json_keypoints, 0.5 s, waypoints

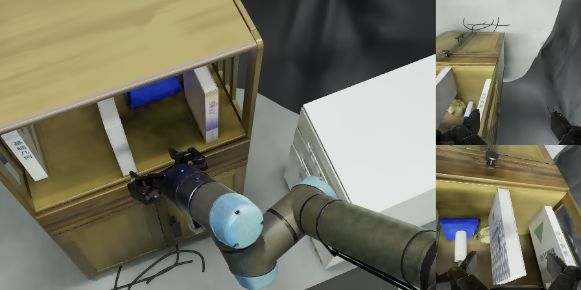R 450 -10 238, 76 28 -59, -25 96 14, 88. L 375 356 435, 48 -2 -88, 1 100 -2, 88. Camera -12 37 1215, 41 -17 -89, -38 -93 0
{"right": {"points": [359.1, -43.3, 309.2, 463.3, -61.2, 231.1, 436.6, 41.9, 245.8]}, "left": {"points": [317.5, 358.8, 540.3, 375.1, 409.9, 433.7, 374.2, 302.4, 435.9]}}

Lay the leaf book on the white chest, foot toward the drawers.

{"right": {"points": [390.8, 21.1, 231.0, 505.4, -25.3, 186.1, 498.1, 82.1, 185.5]}}
